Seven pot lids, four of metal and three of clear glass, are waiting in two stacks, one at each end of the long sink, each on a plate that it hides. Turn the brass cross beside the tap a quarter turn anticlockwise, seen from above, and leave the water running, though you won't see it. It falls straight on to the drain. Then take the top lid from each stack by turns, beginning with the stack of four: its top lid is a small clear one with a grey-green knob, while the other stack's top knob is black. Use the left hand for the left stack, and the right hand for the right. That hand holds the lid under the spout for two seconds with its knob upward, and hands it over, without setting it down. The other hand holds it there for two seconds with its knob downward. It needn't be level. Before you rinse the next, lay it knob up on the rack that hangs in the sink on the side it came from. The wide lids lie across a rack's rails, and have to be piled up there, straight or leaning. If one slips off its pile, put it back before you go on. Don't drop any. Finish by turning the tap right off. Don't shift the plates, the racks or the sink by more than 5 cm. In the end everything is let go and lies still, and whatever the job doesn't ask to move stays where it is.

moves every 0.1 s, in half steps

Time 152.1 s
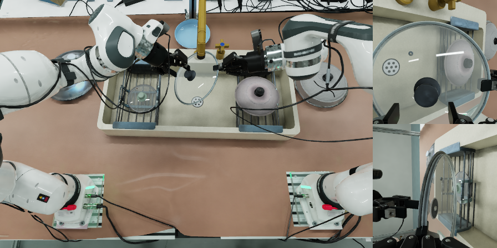C572 R521680367407535502535594500004e628590279 L493684366563577501577437501065e389592273

L532530511
L530524512504502495500
L532524513504502495500
L532524511504502495500
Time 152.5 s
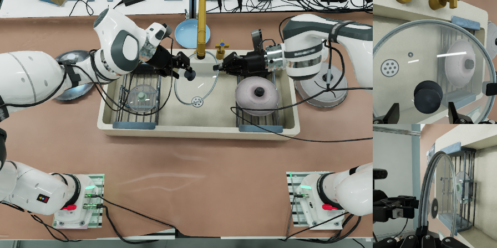C572 R521680367406535502535594500004e628590279 L495687366563577501577437501065e390593275

L534524512504502495500
L534524512504502495500
L533524514504502495500
L531520515504502495500
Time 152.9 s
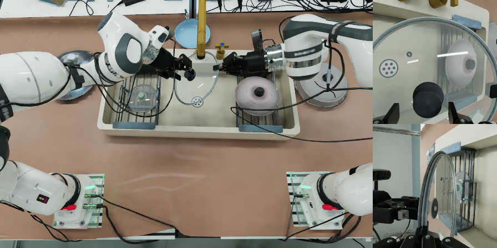C572 R521680367406535502535594500004e628590279 L497689365563577501577437501065e391593276

L528514515504502495500
L525510516504502495500
L524506516504502495500
L524506516504502495500
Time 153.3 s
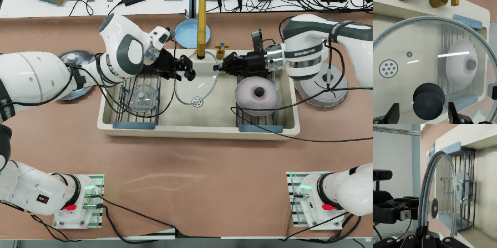C572 R521680367406535502535594500004e628590279 L497690365563577502577437501065e391594277

L524506516504502495500
L520508514
L515506511
L507504508
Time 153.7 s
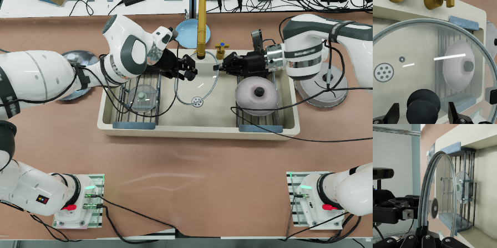C572 R521680367406535502535594500004e628590279 L500691367565576502576435499065e392594279

L500500504
L496496500
L495496497
L495496496
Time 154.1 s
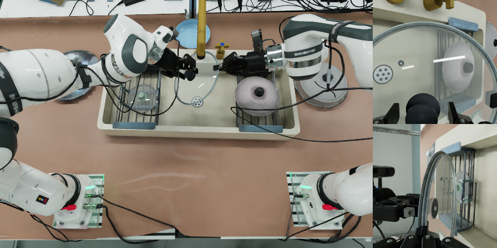C572 R521680367406535502535594500004e628590279 L500691368565576502576435499065e393595280

L495496496
L495496496
L495496496
L495496496
L495496496
L496498494
L496500494
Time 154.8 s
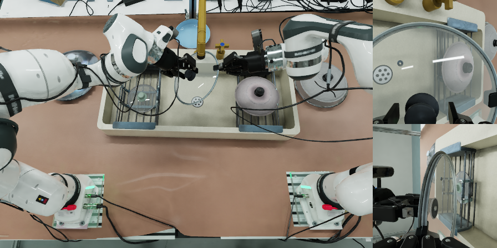C572 R521680367406535502535594500004e628590279 L500691368565576503576435499065e393595280

L496502494
L494502493
L494504495
L494504495497500501460
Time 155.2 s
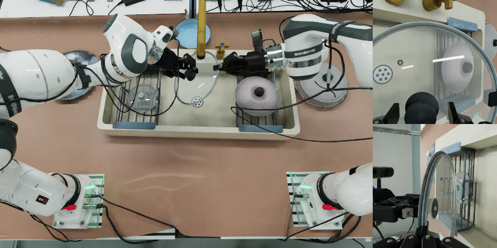C572 R521680367406535502535594500004e628590279 L500691367565576503576435499065e393595279

L495502496497500501460
L497500496500500500460
L498500499500498500460
L500500500500498500467
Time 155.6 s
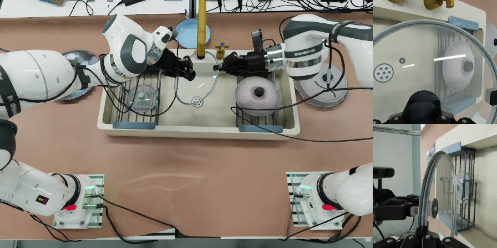C572 R521680367406535502535594500004e628590279 L500691367565576502576435499032e393594279

L500500500500500500468
L500500500500500500468
hold
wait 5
R499502502500500500539
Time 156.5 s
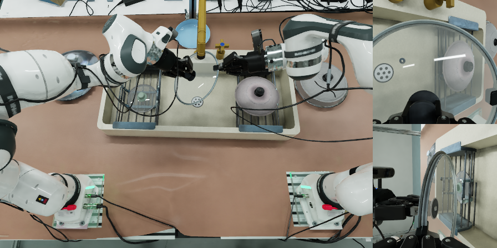C572 R521680367406535502535594500004e628590279 L500691367565576502576435500032e393594279

R499502502500500500539
R499502502500500500538
R503508499499500497525 L505492504
R502510496499500497512 L506486510
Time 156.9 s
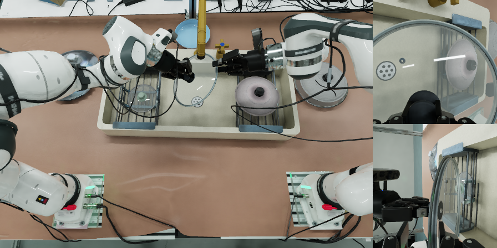C572 R520678367406534502534594500042e628590279 L499693366564577501577436500032e392594279

R502512496 L506484510
R502512496 L506486510
R502512496 L506488510
R502512496 L506492507
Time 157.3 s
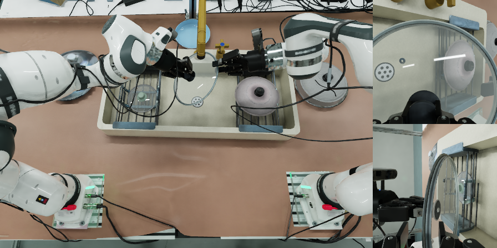C572 R520679367406534502534594500042e628590279 L499691366565576502576435499032e392594279

R502510496 L504498506
R501508498 L503502504
R500506500 L501504503
R526494501 L502504501
